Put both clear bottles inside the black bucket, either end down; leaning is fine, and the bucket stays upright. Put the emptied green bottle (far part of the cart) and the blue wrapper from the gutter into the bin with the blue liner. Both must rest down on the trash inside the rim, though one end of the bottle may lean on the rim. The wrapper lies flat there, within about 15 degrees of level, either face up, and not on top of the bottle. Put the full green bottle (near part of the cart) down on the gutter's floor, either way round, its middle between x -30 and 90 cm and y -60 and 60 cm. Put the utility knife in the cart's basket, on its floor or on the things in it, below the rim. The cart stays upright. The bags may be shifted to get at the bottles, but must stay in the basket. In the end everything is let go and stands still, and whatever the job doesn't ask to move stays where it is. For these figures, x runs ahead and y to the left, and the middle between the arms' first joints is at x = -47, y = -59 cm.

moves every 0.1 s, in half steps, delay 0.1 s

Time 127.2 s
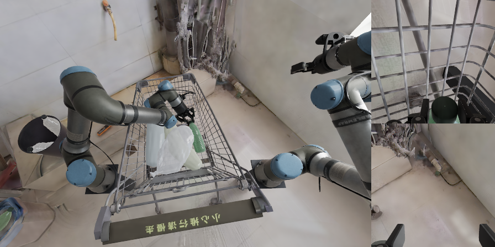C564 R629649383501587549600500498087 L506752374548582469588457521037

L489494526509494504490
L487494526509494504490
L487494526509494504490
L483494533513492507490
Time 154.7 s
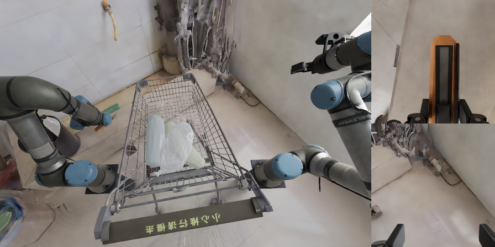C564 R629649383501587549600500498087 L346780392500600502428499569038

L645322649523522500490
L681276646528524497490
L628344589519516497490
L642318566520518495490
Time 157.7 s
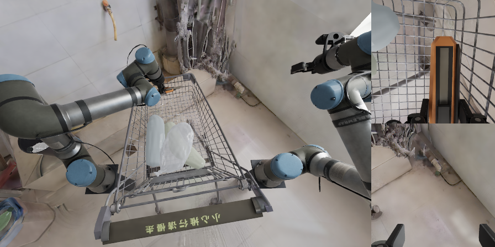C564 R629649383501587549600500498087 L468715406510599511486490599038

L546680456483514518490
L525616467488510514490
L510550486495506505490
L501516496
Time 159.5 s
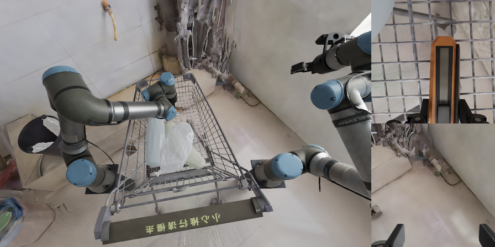C564 R629649383501587549600500498087 L476753399500600500495500600038

L500500498500498500519
L500498500500500500512
hold
hold
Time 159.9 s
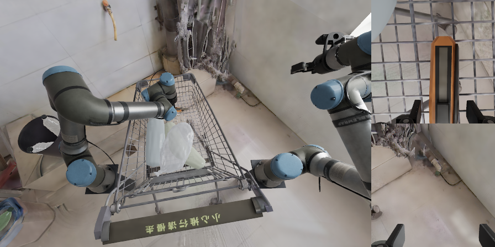C564 R629649383501587549600500498087 L476753399500600500495500600057

hold
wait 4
L500488500
L500476500
L500472500
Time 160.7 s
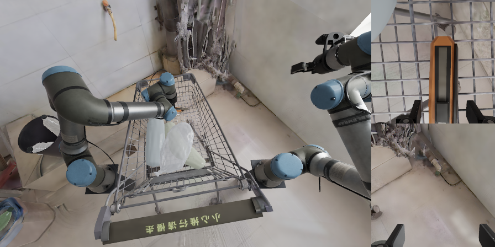C564 R629649383501587549600500498087 L476752399500600500495500600057

L502472500
L502470500
L502466500
L501464502
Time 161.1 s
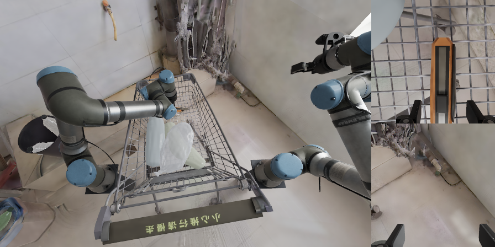C564 R629649383501587549600500498087 L476746399500600500495500600057

L501466502
L501476502
L500490502
hold
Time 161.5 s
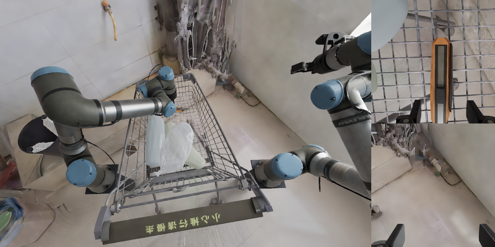C564 R629649383501587549600500498087 L476742399500600500495500600057

hold
L504484501
L510446502
L518388503
L521336497
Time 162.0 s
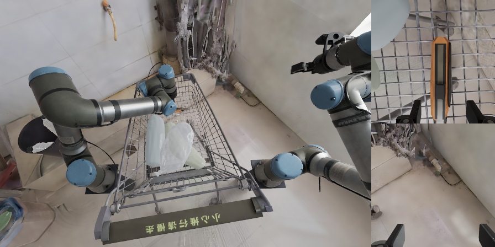C564 R629649383501587549600500498087 L477736399499600500495500600057

L514298487
L500278477
L484278467
L473296462
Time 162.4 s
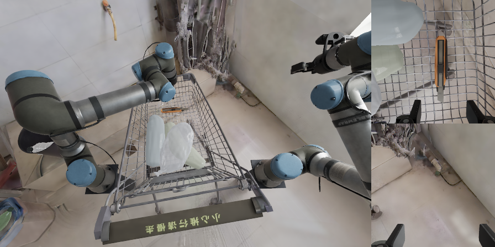C564 R629649383501587549600500498087 L478696396500600500495500600057

L469336461
L476394473
L489452487
L497488497
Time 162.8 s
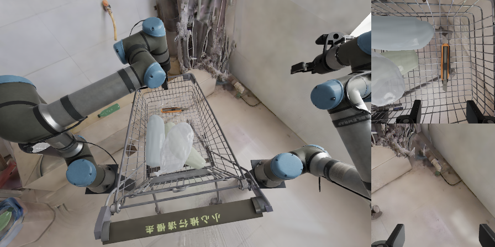C564 R629649383501587549600500498087 L473674391500600500495500600057

hold
hold
hold
hold
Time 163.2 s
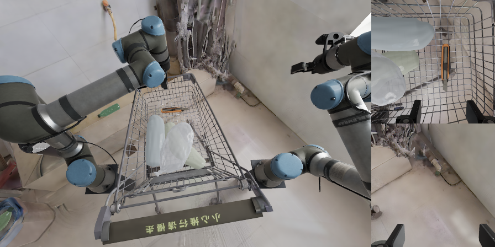C564 R629649383501587549600500498087 L473673391500600500495500600057

hold
hold
hold
hold
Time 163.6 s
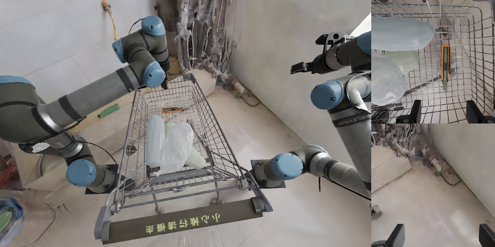C564 R629649383501587549600500498087 L473673391500600500495500600057

hold
hold
hold
hold
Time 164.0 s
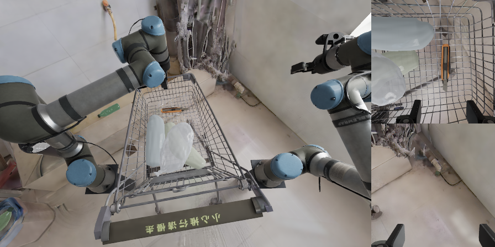C564 R629649383501587549600500498087 L473673391500600500495500600057

done
